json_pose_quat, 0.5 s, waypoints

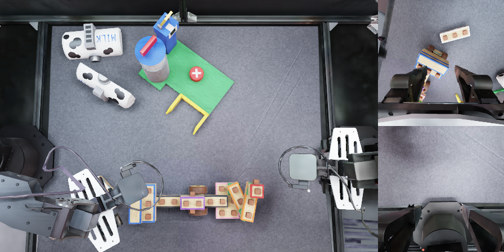R -9 -308 194, 1 0 -100, 100 0 1, 53. L -94 169 184, -5 -7 -100, 88 47 -8, 53. Camera 2 -9 844, 12 0 -99, 0 -100 0
{"right": {"position": [-0.009, -0.308, 0.194], "rotation": [0.001, 0.709, 0.705, 0.004], "gripper": 0.053}, "left": {"position": [-0.094, 0.169, 0.184], "rotation": [0.005, -0.512, -0.858, 0.044], "gripper": 0.053}}

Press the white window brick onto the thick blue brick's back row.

{"right": {"rotation": [0.000, 0.709, 0.705, 0.005], "gripper": 0.054}, "left": {"position": [-0.085, 0.213, 0.182], "rotation": [-0.037, -0.868, -0.485, 0.103], "gripper": 0.054}}
